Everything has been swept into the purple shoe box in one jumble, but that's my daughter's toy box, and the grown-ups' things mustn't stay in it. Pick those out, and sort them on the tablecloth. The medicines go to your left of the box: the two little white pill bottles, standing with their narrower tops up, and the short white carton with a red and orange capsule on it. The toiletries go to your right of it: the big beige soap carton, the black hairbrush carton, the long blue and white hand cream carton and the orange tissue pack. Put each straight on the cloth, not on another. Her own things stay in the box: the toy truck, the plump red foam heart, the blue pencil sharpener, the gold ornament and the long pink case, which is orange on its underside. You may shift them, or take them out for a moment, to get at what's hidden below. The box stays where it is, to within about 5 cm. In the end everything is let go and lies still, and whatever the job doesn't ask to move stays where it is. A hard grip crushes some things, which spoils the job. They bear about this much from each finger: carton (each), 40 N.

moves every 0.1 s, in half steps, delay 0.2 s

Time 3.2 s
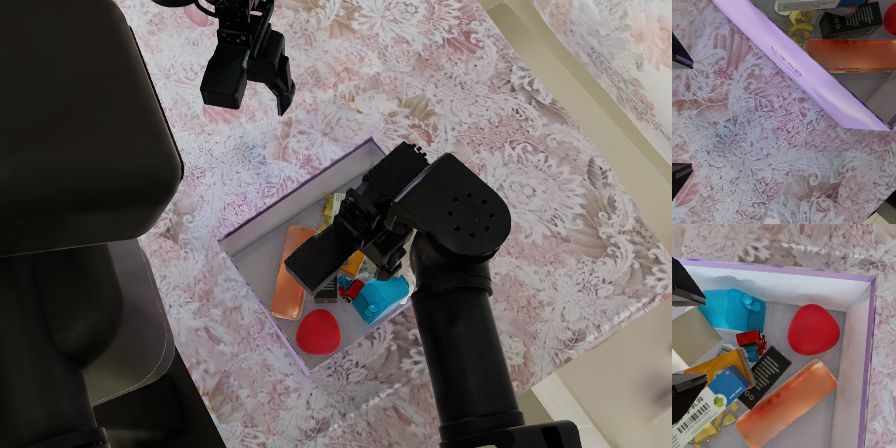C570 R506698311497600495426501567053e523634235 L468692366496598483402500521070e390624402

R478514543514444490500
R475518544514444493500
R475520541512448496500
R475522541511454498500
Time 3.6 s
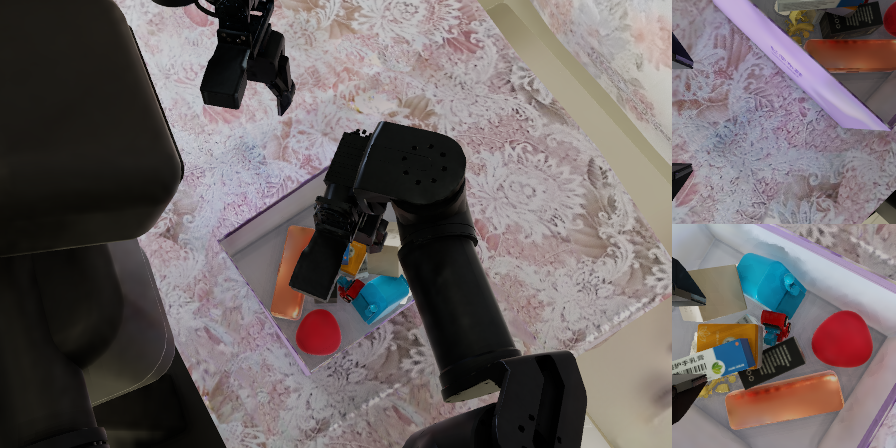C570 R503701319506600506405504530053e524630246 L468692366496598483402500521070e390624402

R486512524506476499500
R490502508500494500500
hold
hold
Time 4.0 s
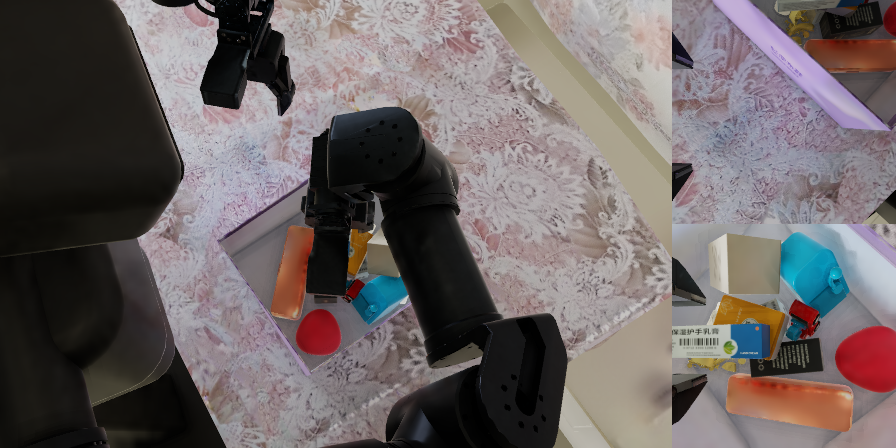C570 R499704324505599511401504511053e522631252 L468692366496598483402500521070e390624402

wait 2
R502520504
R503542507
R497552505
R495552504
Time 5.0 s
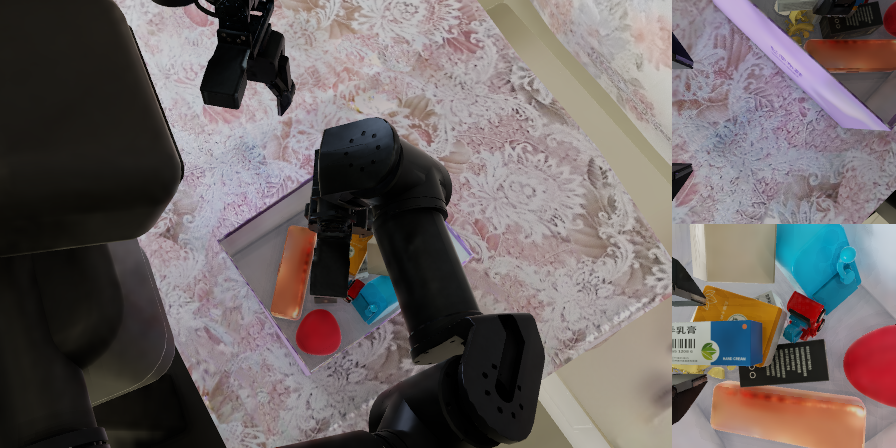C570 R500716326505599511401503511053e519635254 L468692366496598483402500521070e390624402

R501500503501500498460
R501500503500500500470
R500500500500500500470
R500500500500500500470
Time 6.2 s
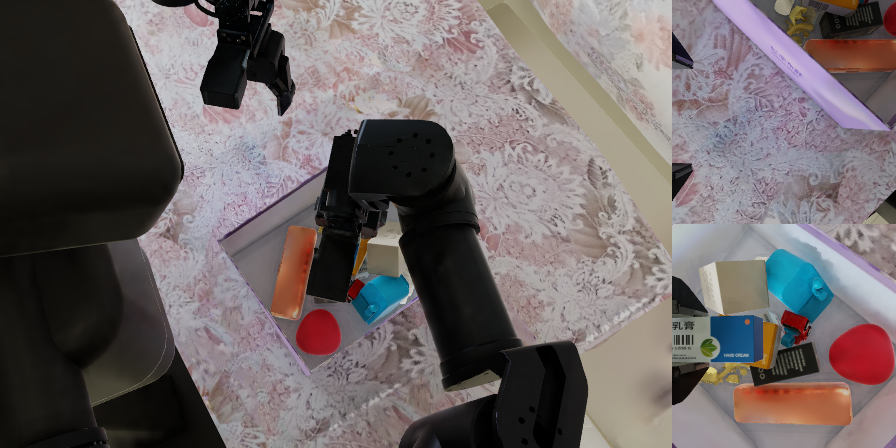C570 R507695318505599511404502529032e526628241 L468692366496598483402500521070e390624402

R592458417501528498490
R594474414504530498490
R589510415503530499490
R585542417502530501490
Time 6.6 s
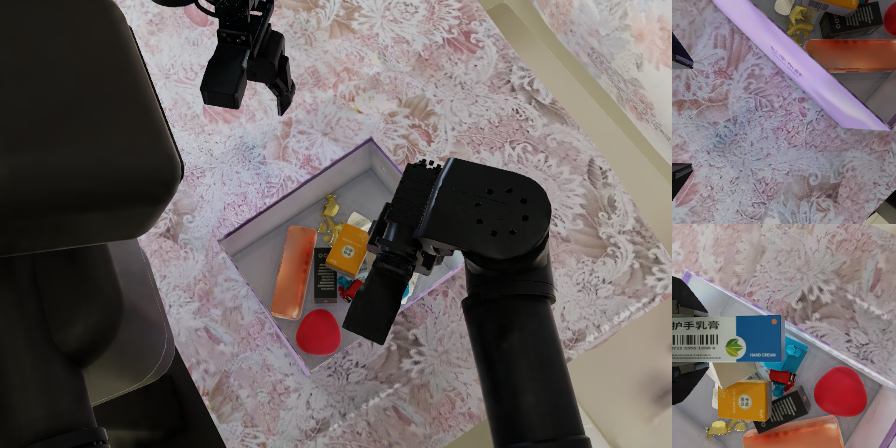C570 R525686302508599511412501548032e528622223 L468692366496598483402500521070e390624402

R563580432501530503490
R548602443499530502490
R524616461499528504490
R515620471499528504490
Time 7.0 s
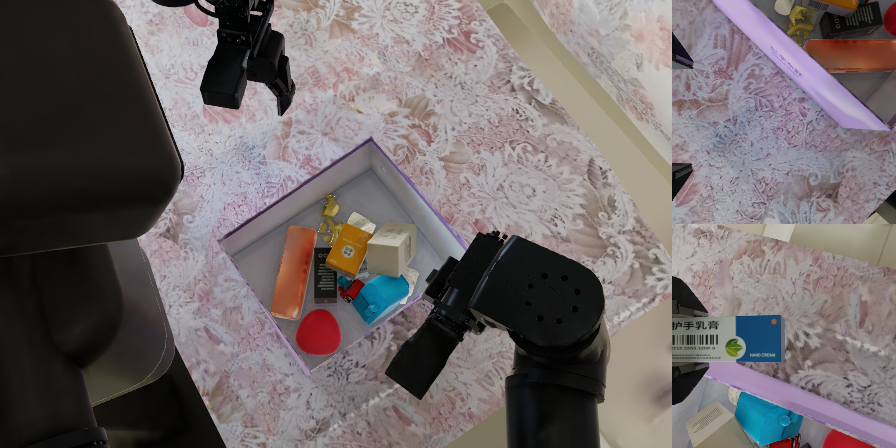C570 R540700289511599511424501565032e525624211 L468692366496598483402500521070e390624402

R504610483499526504490e469558503
R497600491499522504490e472556510
R491580496502516504490
R491564496501510503490
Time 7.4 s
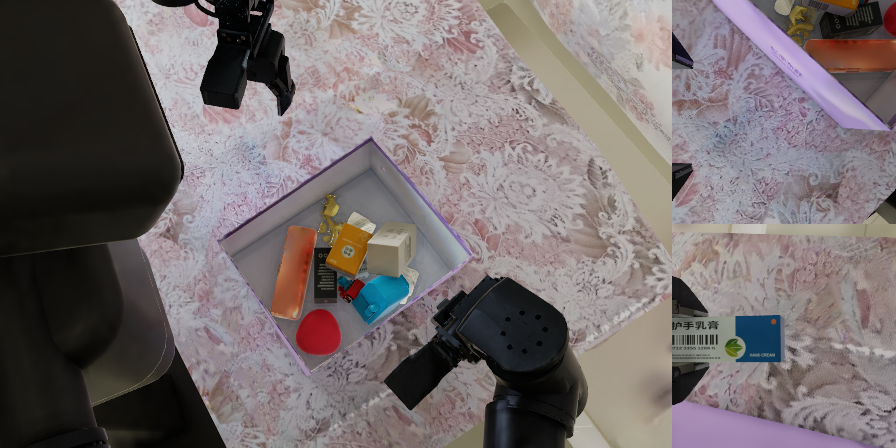C570 R543721285511599509437500578032e520633210 L468692366496598483402500521070e390624402

R493534500
R494512501
hold
hold
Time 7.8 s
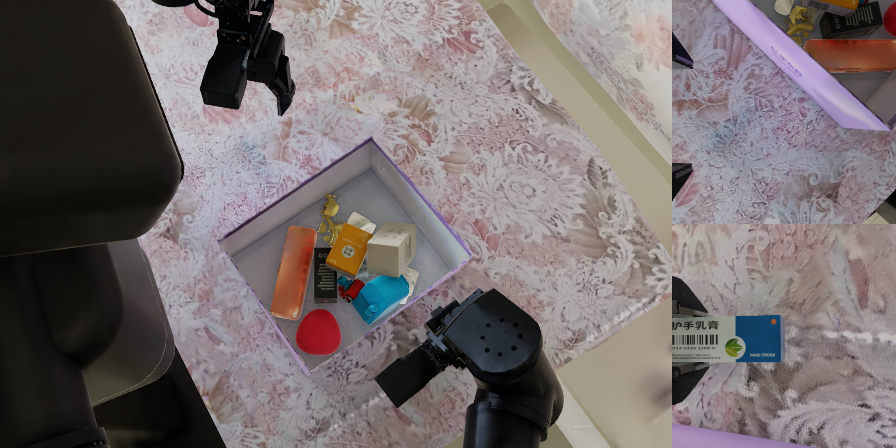C570 R542729285511599509441499580032e518638214 L468692366496598483402500521070e390624402

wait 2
R500512500491500513490
R498524499482500527490
R507520504489500517490
R509516508
R503512499500500500520
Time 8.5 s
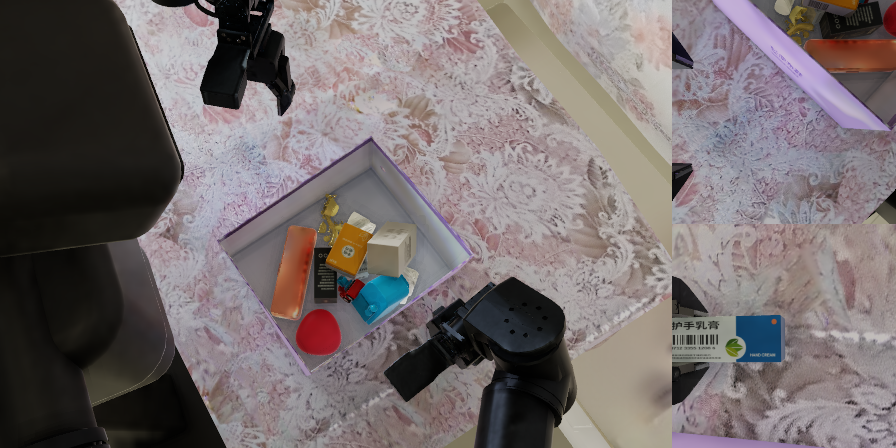C570 R542733285499600502441498581032e520638220 L468692366496598483402500521070e390624402

R498504499500500500520
R498500499500500500517
R499500497498500499505
hold
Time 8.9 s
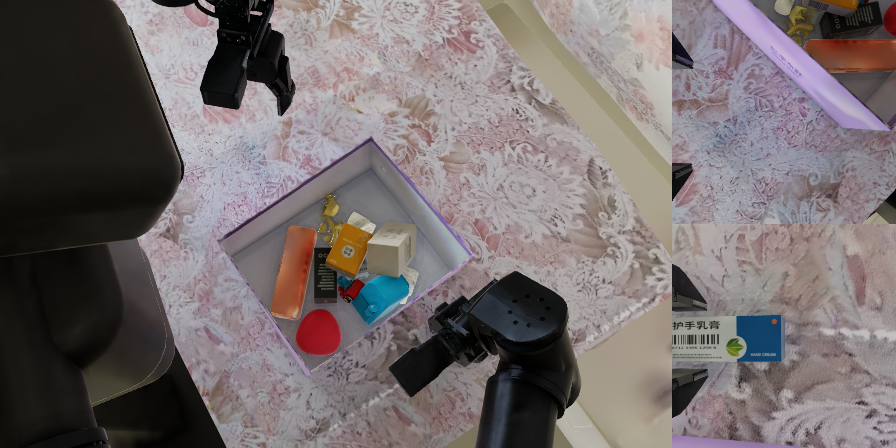C570 R542734285499600502441498580049e520638222 L468692366496598483402500521070e390624402

hold
hold
R501474498499494497500
R501446498501488496500
R509414497502480489500
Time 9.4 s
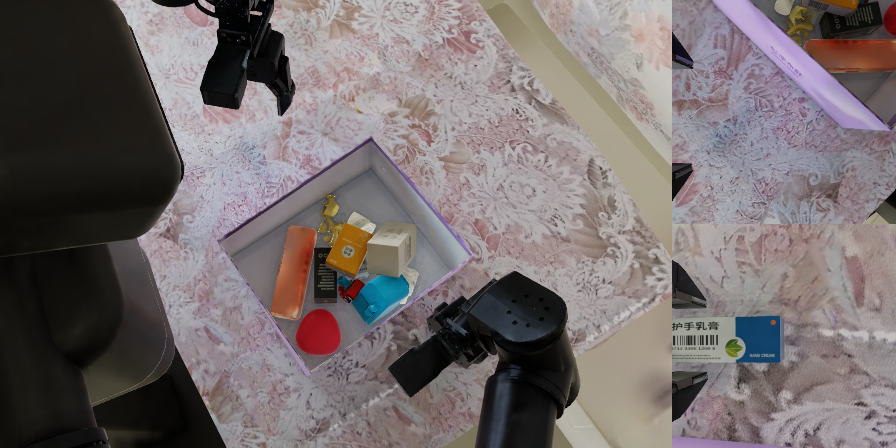C570 R541733285499600501439499580050e521637221 L468692366496598483402500521070e390624402

R514396493503474485500
R510384500504470483500
R504378508503470481500
R485388533503470481510
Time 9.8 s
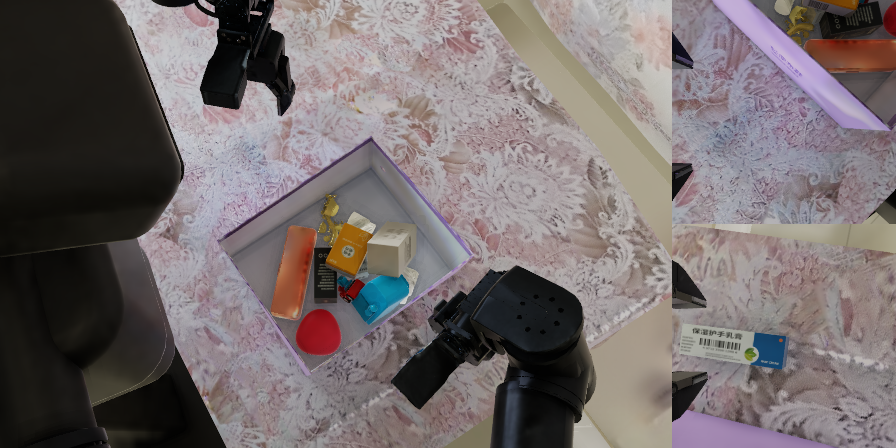C570 R542714283507600502427503568050e523631215 L468692366496598483402500521070e390624402

R466402554504468483510
R442440575504466483512
R432472589502466482508
R422504594503468485510e495536579
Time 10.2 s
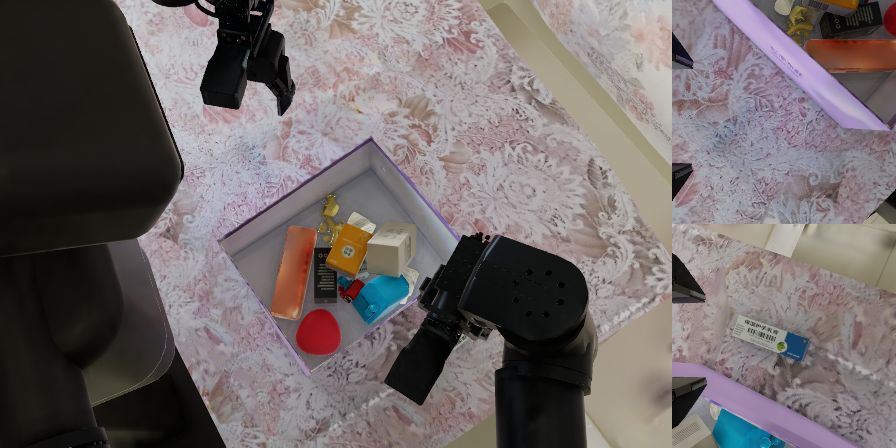C570 R536695293519598507415513551060e525627217 L468692366496598483402500521070e390624402

R425518594503468485507e487542583
R427532579502470489505
R439536569501474491500
R454538551500482493500
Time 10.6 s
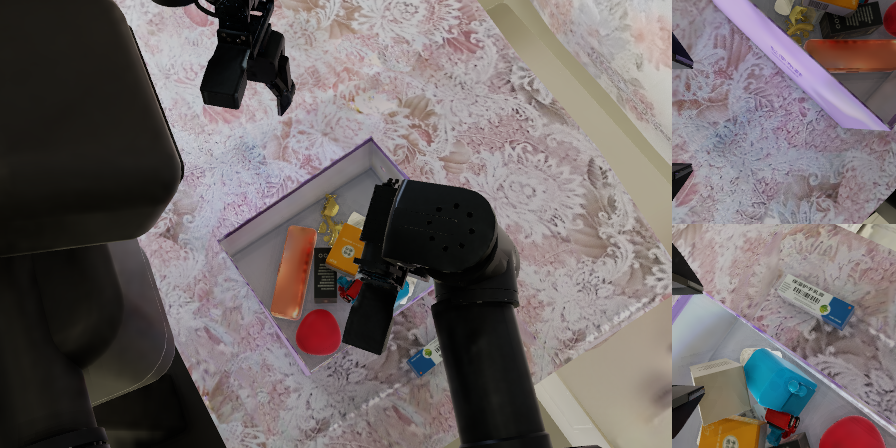C570 R522698310527595514408522531070e525632230 L468692366496598483402500521070e390624402

R464536539501486496500
R480520518499492497500
R491506506
hold
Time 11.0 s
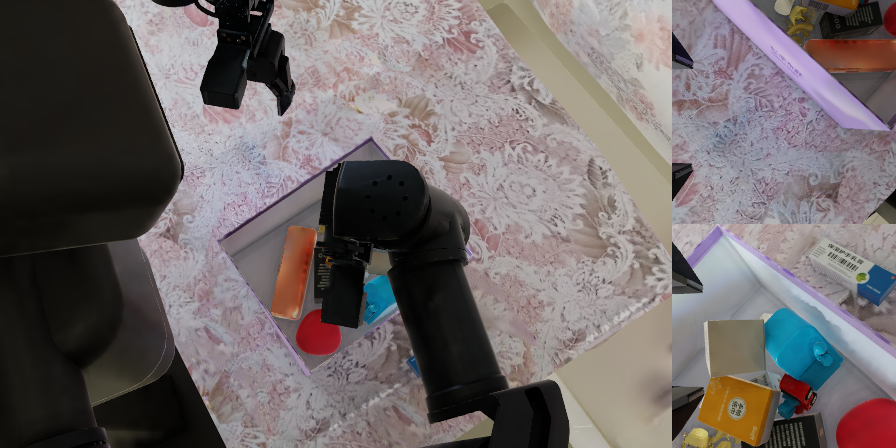C570 R515704318530594517406526522071e522636239 L468692366496598483402500521070e390624402

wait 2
R506520506499498502500
R511538512
R512546511
R512548508
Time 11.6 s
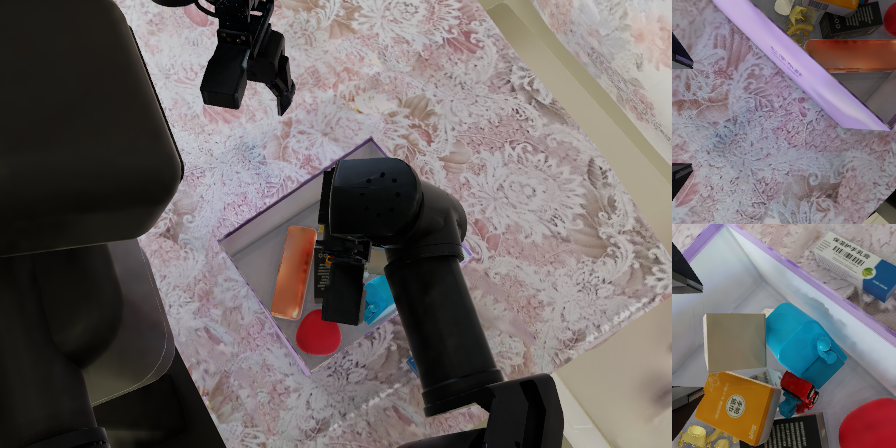C570 R517708320529594517406525521071e521637241 L468692366496598483402500521070e390624402

R508538506
R505528503
R502514504499500502460
R500504500497500501460
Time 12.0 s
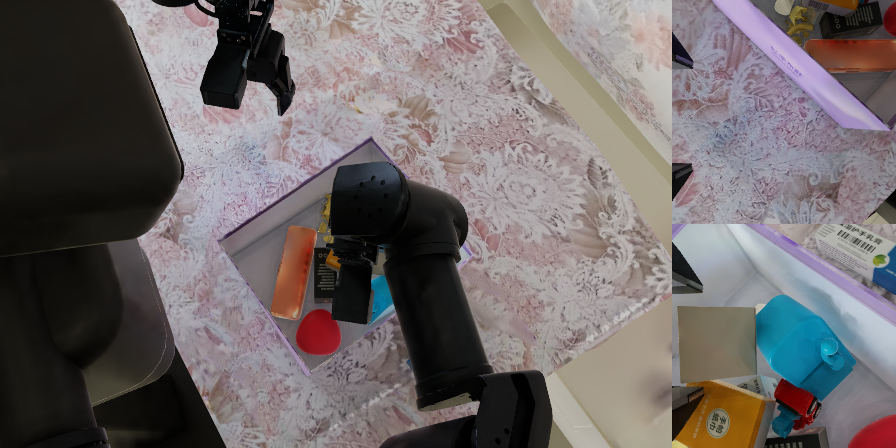C570 R519715321529594517406525521071e520639243 L468692366496598483402500521070e390624402

R499498502500500500460
R499500502500500500460
R499500502500500500460
R500500500500500500460
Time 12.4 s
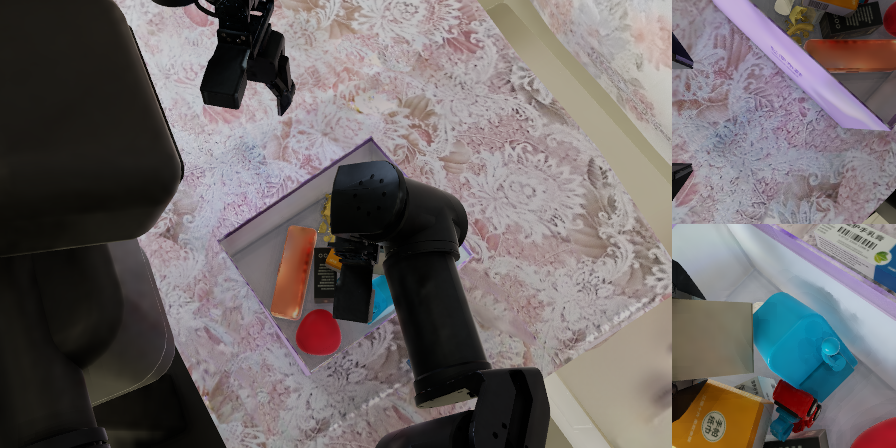C570 R519716321529594516406525521050e519639243 L468692366496598483402500521070e390624402

R500478500498502503490
R500458500496506507490
R507424500493514510490
R508404496491520513490
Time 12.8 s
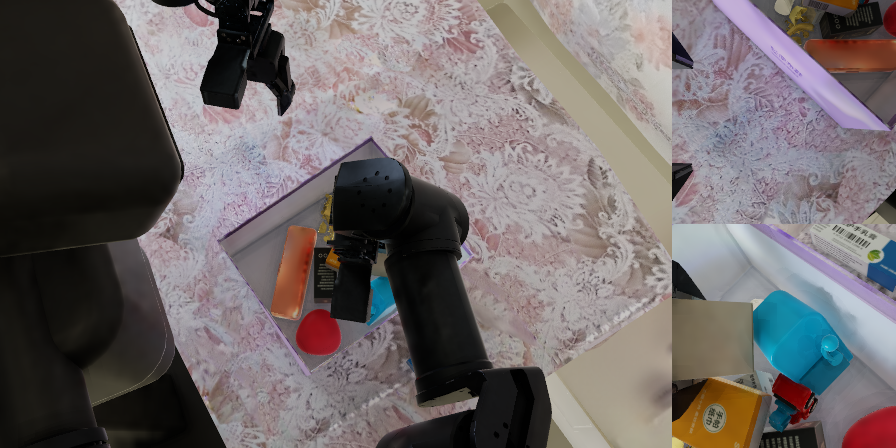C570 R517713320526596513405523522050e521637244 L468692366496598483402500521070e390624402

R513390480490524515490
R516386462488526518490
R519396436488526518490
R519408419486526517490e541408431
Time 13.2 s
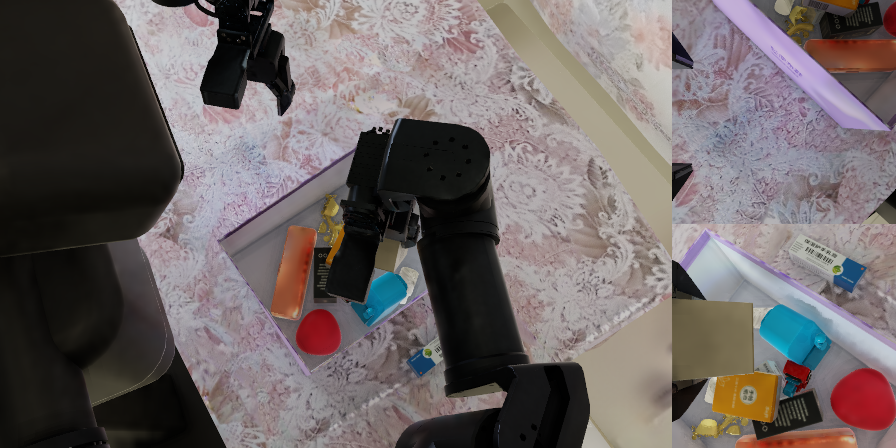C570 R516692315512599501407511536050e525628241 L468692366496598483402500521070e390624402

R517436396486526517490e532414413
R524452383485526514490
R517494379483528518490
R513526381484528520490
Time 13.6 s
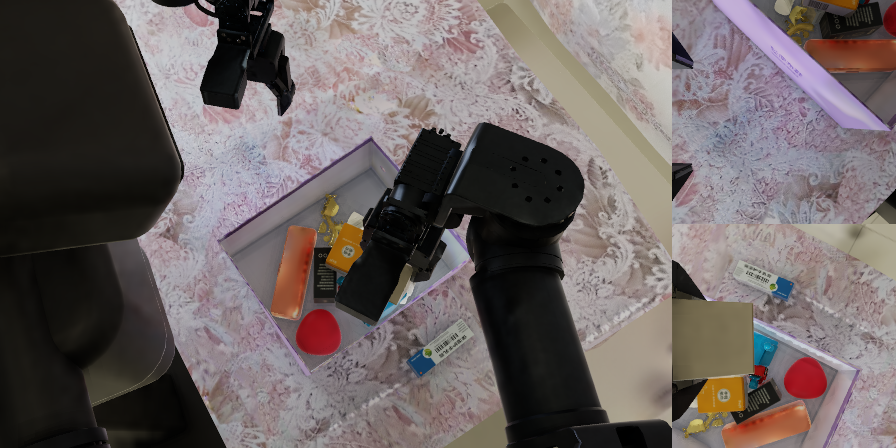C570 R517678296495599490415501552050e531615227 L468692366496598483402500521070e390624402

R504564394484528523490e485504432
R503588410484528523490e484518456
R504602433483526522490
R499612451483526522490
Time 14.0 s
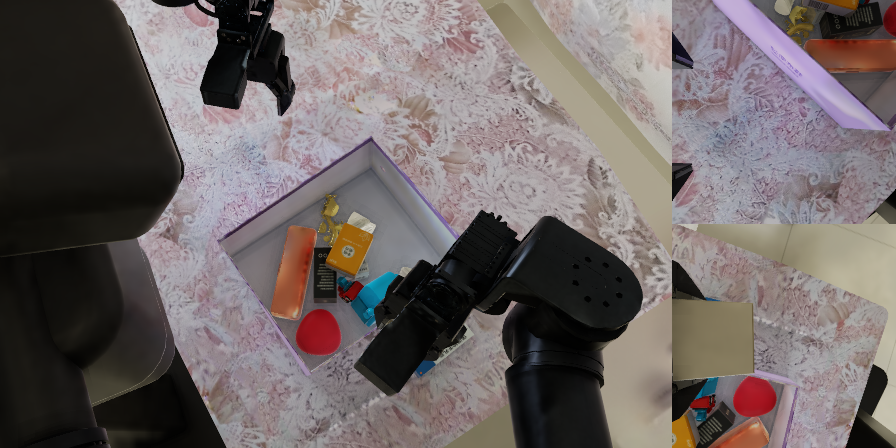C570 R519688275477596482427495568050e529616214 L468692366496598483402500521070e390624402

R496606471484524520490
R494594484488520518490
R494574494491514513490
R495560497493510510490
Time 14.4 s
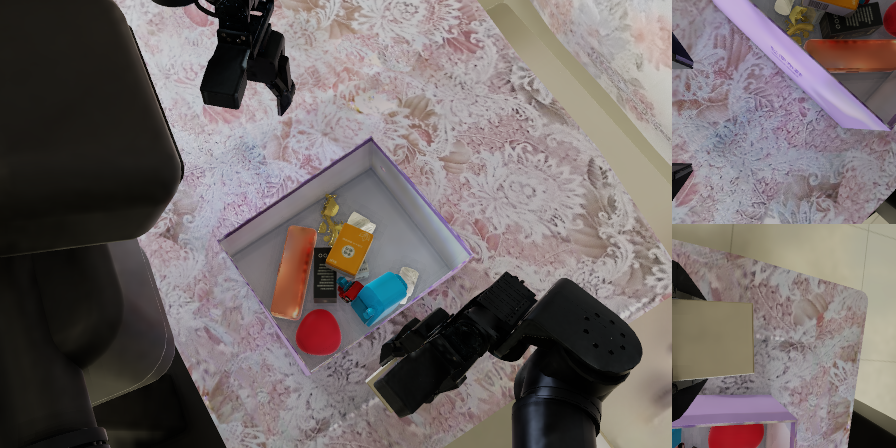C570 R519709268461589478441493580050e527624216 L468692366496598483402500521070e390624402

R497532501497504505490
R498510499
hold
hold
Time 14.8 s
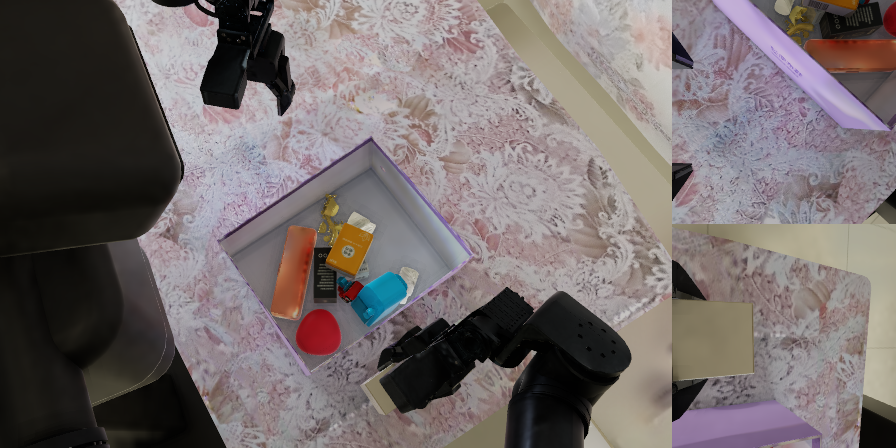C570 R519717268456587477444493583050e525630222 L468692366496598483402500521070e390624402

hold
R500508500492500497490
R500516500487500494490
R498518503493500496490
R499514504
R499508502500500500520
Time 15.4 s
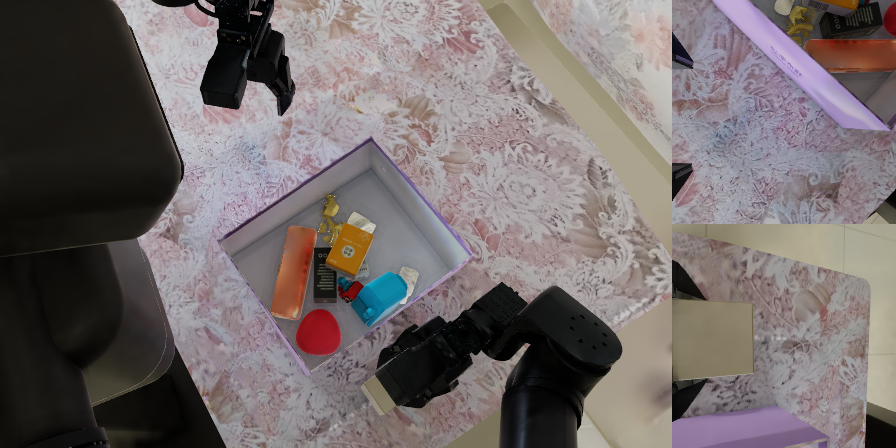C570 R519719268458587473444499583050e525630223 L468692366496598483402500521070e390624402

R499502502500500500520
R501500503500500500517
R501500503500500500505
hold
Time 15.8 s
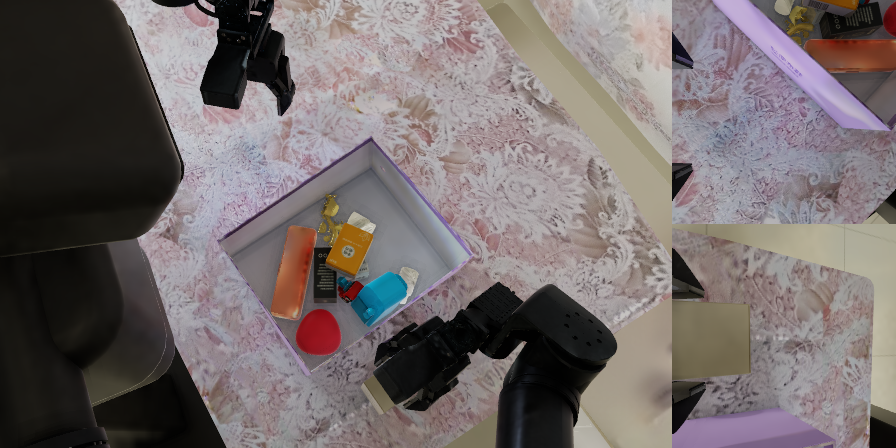C570 R519720268458587473444499583068e525631224 L468692366496598483402500521070e390624402

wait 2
R508472506502496497500
R518444512507490493500
R525412524513482487500
R524394533518478483500
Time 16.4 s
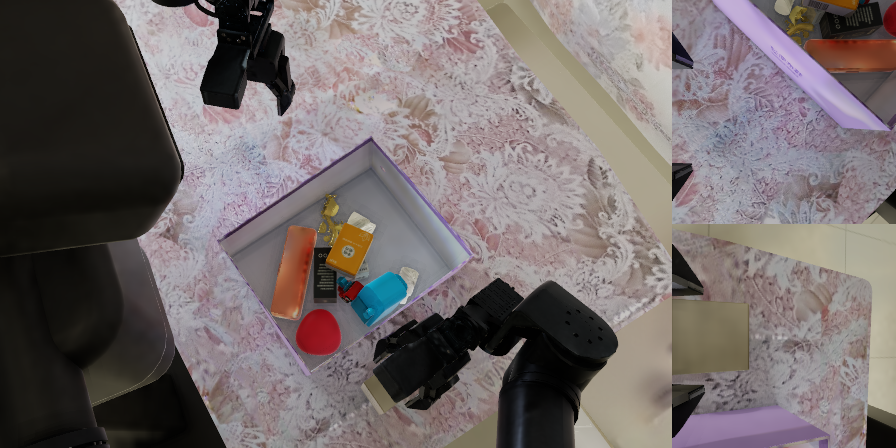C570 R519715269461588473441499581068e526628223 L468692366496598483402500521070e390624402

R502412569521476483500
R483440600520476482500
R461478618521474483500
R455504624521474483500
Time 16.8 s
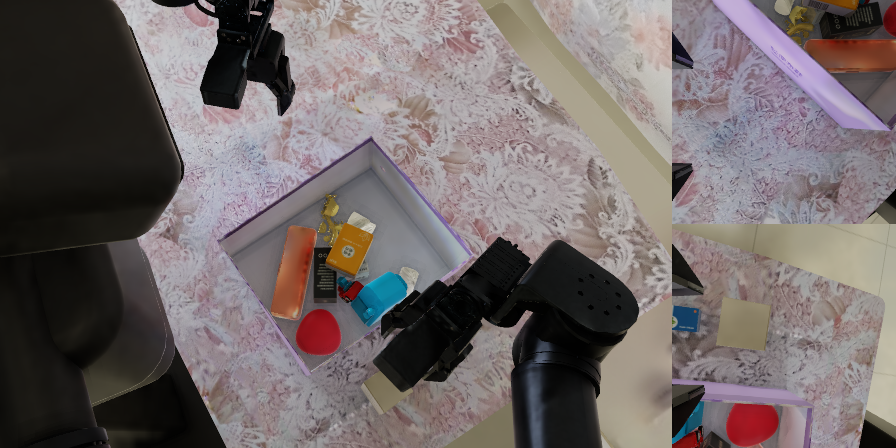C570 R520699282476595479429497570068e529622224 L468692366496598483402500521070e390624402

R447524618520474485500
R443534616519472486500e473552583
R449540601518476488500e468552575
R449544589516480491500
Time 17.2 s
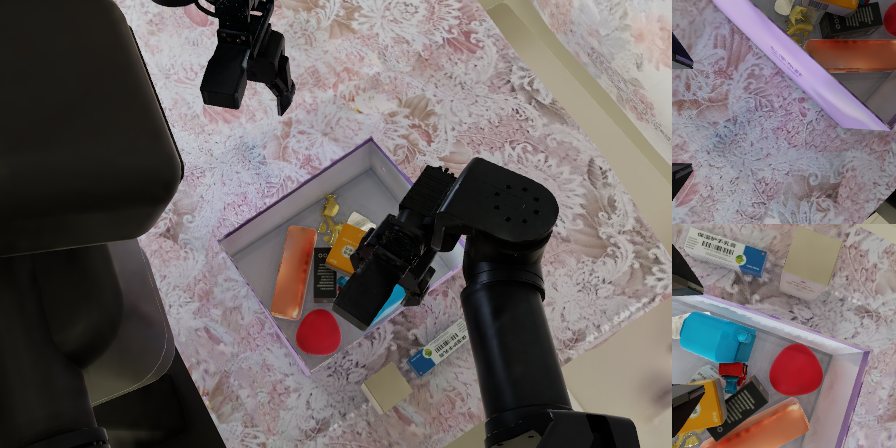C570 R512702306493599490416499554068e527626238 L468692366496598483402500521070e390624402

R461540565512486493500
R469536549508488496500
R484522523504494498500
R493506507
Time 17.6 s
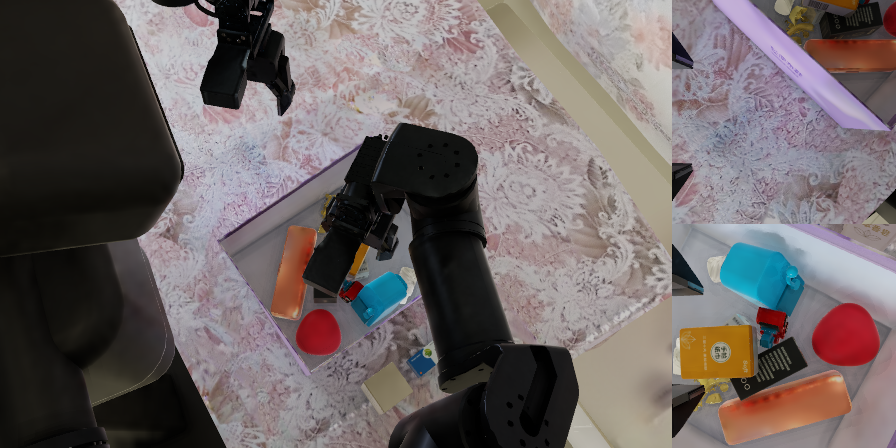C570 R505710320499600499410500544068e522632248 L468692366496598483402500521070e390624402

hold
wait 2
R496520492502500501508
R492538483504498501508
R490550483502500501506
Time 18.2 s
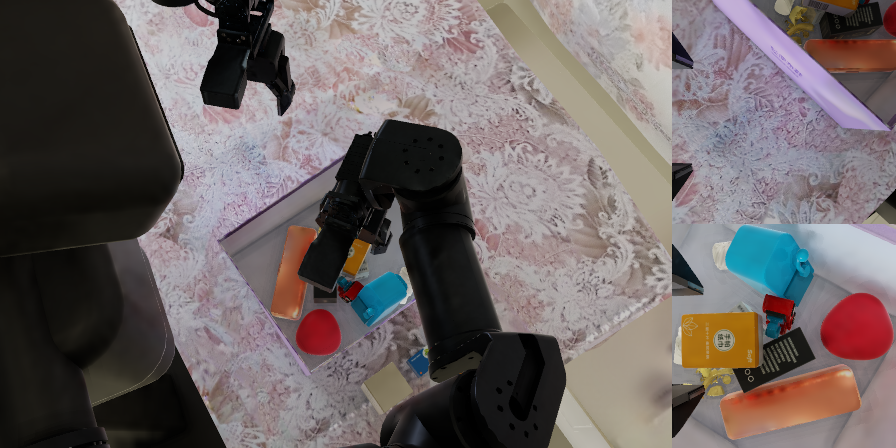C570 R504712321500600500410500543070e521634250 L468692366496598483402500521070e390624402

R493552493
R495542497
R495530497
R498516499499500502460
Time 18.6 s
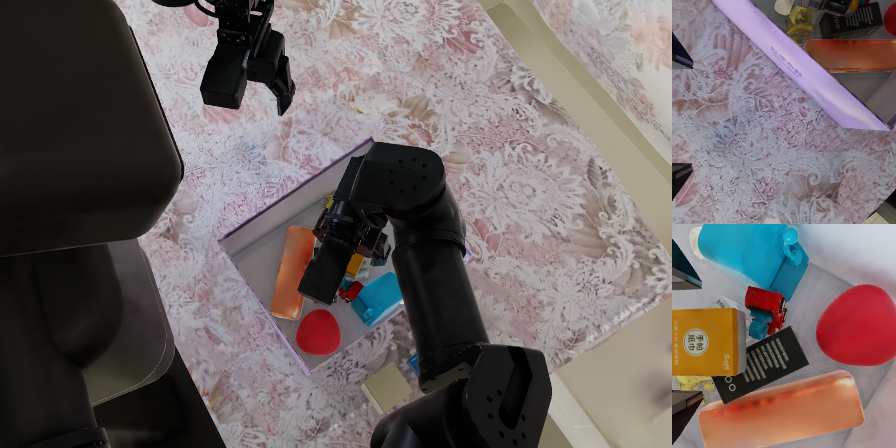C570 R503722319499600501410499543076e519638249 L468692366496598483402500521070e390624402

R498506499500500500460
R500500500500500500460
R498500499500500500460
R500502500500500500460
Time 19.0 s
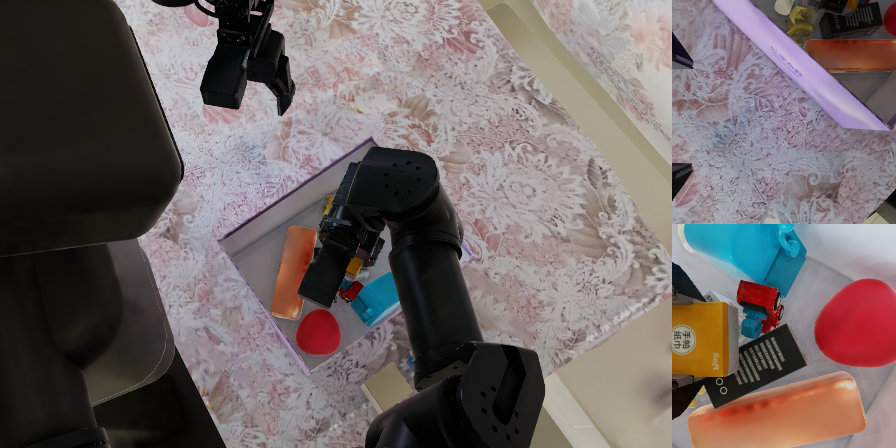C570 R503723319499600501410499543044e518638249 L468692366496598483402500521070e390624402

R500502500500500500460
R498502499500500500460
R498478499498502499490
R500456500498506499490
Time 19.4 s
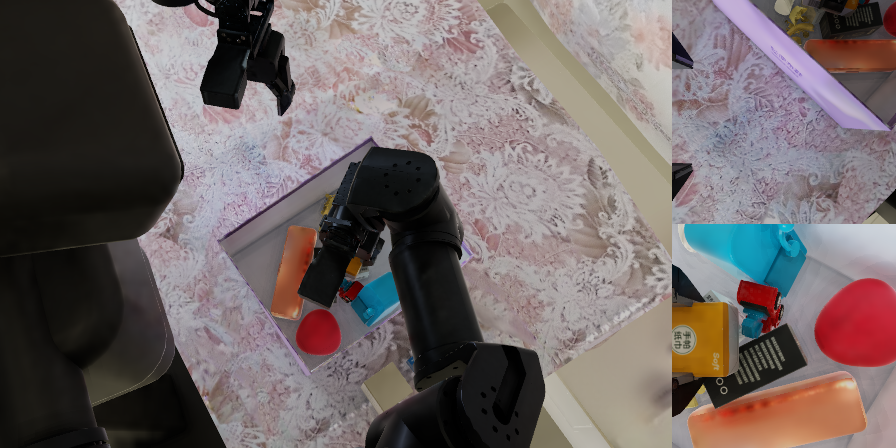C570 R503724319499600501410499543045e519638249 L468692366496598483402500521070e390624402

R511424498500510500490
R518402491500516500490
R542396473500520500490
R557398454500520500490
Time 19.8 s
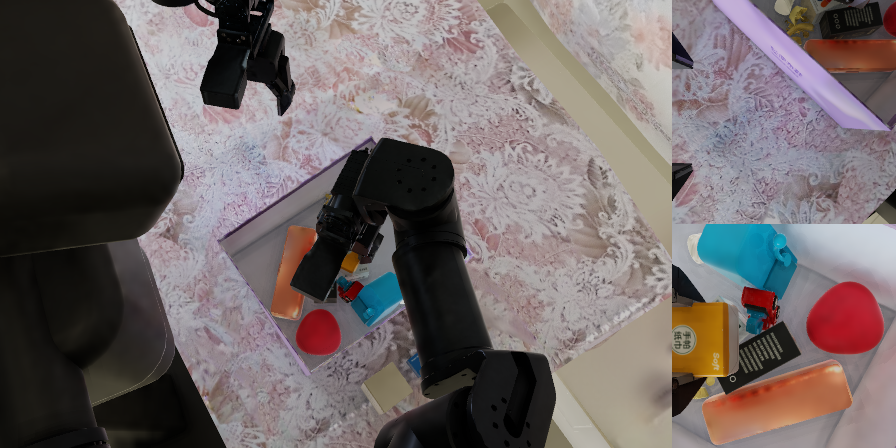C570 R503710317498600499413499550045e521635244 L468692366496598483402500521070e390624402

R581422434501520498490
R590442423501520498490
R598472412498522499490
R601490411498524499490
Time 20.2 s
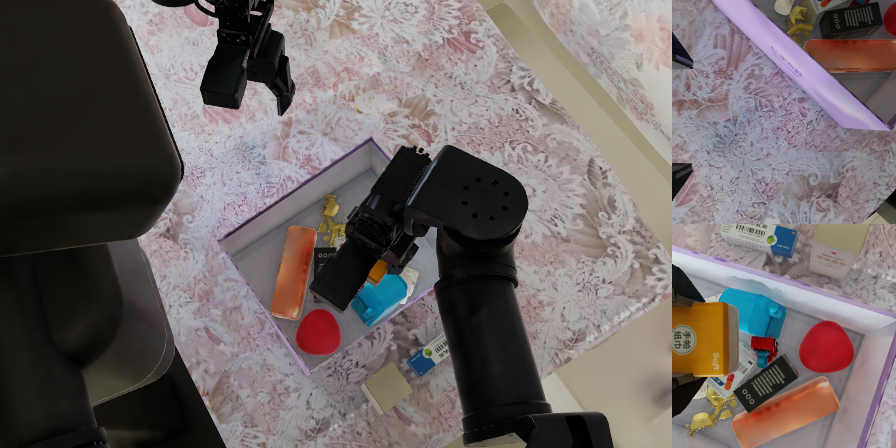C570 R516695305497600499421498562045e526628230 L468692366496598483402500521070e390624402

R598512409498524499490
R595526412498522499490
R586550416497522501490
R581566420497524501490
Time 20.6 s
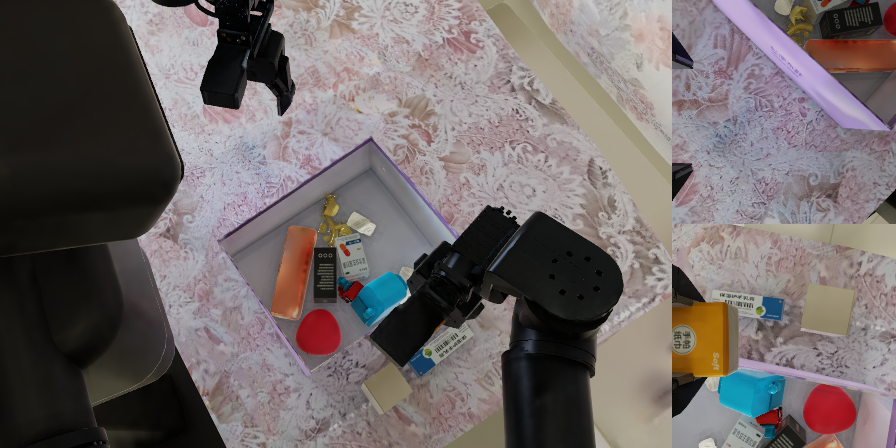C570 R535696288497600498431499573045e527624217 L468692366496598483402500521070e390624402

R565584433496524502490
R555596443498522503490e484538506
R532596464498518503490e484544516
R515592478498518503490
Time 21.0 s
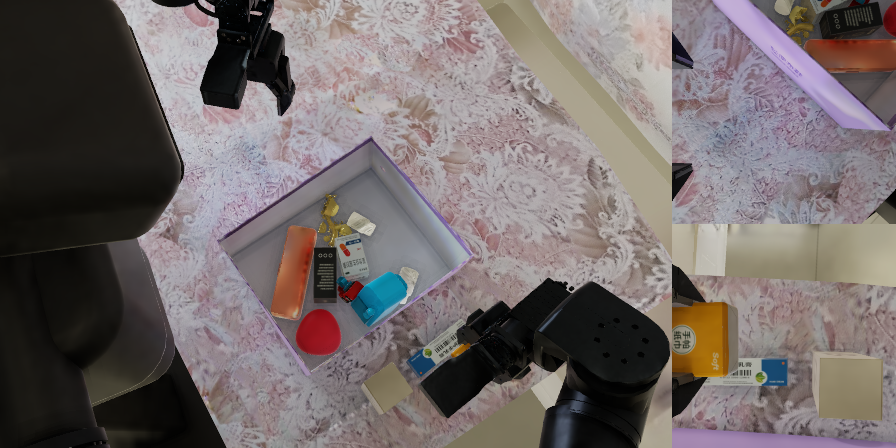C570 R551713274497600497443500582045e525627213 L468692366496598483402500521070e390624402

R502574494501512503490
R499560497499508502490
R497532501
R496510502
